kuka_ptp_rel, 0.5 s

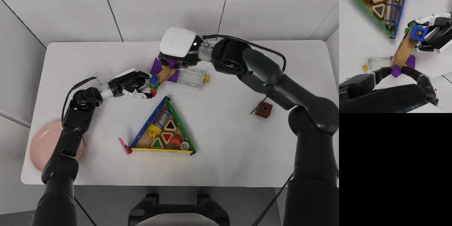R joints -66 -31 56 15 -20 -14 26, 521 -1 202, 6 10 -99, 33 94 11, 16, tips -10 134 168, -8 174 167, -14 119 104, -35 126 109, -55 129 107. L joints -36 26 -25 35 -23 -6 -48, 470 67 114, -54 -83 -14, 84 -54 -1, 14, tips 2 132 172, 0 169 169, 10 120 106, 31 124 110, 49 127 105. Camera 150 -7 849, 32 2 -95, -2 -100 -3

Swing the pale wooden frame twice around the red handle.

R: PTP_REL {A1 -1.12, A2 -0.31, A3 2.15, A4 0.11, A5 0.87, A6 0.51, A7 -1.40}
R: GRIP(0.0)
L: PTP_REL {A1 0.00, A2 0.00, A3 0.00, A4 0.03, A5 0.19, A6 0.00, A7 0.00}
L: GRIP(0.0)
